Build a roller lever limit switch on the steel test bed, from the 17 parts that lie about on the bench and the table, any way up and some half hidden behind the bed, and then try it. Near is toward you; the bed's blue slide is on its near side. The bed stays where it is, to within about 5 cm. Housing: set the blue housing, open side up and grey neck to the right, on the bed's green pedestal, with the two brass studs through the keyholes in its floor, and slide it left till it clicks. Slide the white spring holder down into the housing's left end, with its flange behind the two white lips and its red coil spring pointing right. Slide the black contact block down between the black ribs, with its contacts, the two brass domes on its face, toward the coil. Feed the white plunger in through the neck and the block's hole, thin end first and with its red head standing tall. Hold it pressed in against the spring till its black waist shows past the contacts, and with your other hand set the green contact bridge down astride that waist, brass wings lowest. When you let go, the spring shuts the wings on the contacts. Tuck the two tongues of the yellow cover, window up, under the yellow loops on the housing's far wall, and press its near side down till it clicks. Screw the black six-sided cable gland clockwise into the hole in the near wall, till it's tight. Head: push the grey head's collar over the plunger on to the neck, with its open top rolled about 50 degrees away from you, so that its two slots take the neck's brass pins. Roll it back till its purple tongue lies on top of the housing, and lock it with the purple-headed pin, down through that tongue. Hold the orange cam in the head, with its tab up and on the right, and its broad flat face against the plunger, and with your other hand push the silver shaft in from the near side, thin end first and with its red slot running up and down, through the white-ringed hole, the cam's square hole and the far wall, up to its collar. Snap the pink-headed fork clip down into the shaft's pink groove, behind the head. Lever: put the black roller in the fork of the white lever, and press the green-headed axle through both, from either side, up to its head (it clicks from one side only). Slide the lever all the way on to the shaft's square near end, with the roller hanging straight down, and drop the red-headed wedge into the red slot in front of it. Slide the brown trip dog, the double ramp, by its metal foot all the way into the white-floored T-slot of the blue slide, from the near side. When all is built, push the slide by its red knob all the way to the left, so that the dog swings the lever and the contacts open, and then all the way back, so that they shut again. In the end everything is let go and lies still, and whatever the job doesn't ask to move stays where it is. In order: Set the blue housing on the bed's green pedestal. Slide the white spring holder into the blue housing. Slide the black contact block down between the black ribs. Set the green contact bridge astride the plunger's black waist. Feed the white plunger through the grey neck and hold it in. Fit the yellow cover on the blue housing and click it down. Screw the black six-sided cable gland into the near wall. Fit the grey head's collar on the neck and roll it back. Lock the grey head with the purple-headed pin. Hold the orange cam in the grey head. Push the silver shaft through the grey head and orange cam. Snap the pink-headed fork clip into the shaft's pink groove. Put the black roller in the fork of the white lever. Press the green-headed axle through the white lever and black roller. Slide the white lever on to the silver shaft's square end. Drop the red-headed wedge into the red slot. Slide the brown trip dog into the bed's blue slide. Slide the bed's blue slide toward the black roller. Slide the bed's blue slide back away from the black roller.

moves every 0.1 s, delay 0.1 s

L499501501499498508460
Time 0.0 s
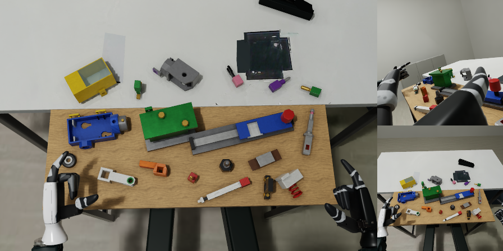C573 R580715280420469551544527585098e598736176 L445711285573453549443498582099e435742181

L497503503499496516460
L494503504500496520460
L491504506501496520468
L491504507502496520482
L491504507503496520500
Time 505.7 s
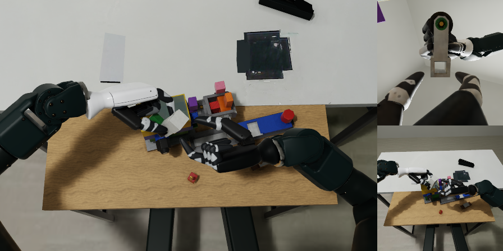C573 R502686301419490558444483419044e600707261 L493693306577537448549519585021e403669267

R488502506
R488501503
R490500503
R491500503e494493507
R491500503e495493507
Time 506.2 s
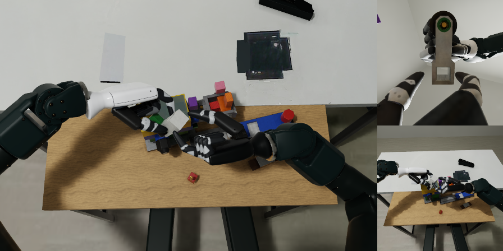C573 R499686304419489558444482419044e597707264 L493693306577537448549519585021e403669267

R494499503
R495497503
R494499503
R495499502499500500460
R497500500500499500460
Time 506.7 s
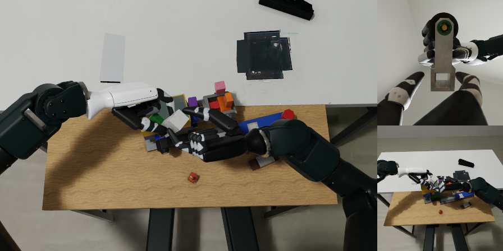C573 R496686305419489558444483419044e595705266 L493693306577537448549519585021e403669267

R498501499500499499475
R499502500500500499475
R500501500500500499475
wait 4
L500501499499500500522
L500501499499500500522
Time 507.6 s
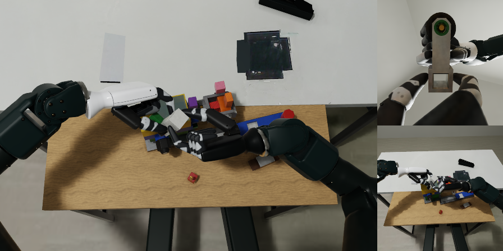C573 R495685305419490557445483419031e594705266 L493693307577537448548519585021e403669267

L500501500500500500517
L500501500500501500505
hold
hold
hold
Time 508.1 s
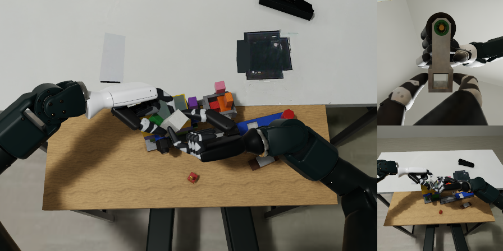C573 R495686305419491557445483419031e595705266 L493693306577537447549519585031e403669267

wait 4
L491495506500499500500
L481491511501498499500
R509502496498507497490 L470491510507491497500
R518505491496514493490 L463493505511486495500
R527514486496514492490 L461499495511486495500
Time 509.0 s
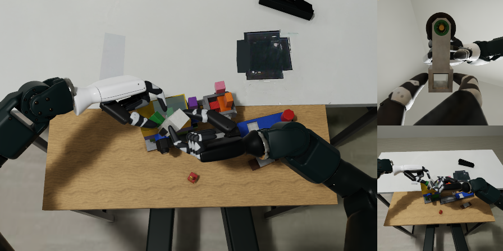C573 R496686305421492560442482421031e596705266 L488690309579537452546515587032e401668265

R531524487497513492490 L463505490509487496500
R529527490497511493490 L470507489507490497500
R527529490496510493490 L471506489507491498500
R527531490496511493490 L471506489508490497500
R528532489496512493490e527498478 L470506488508489497500
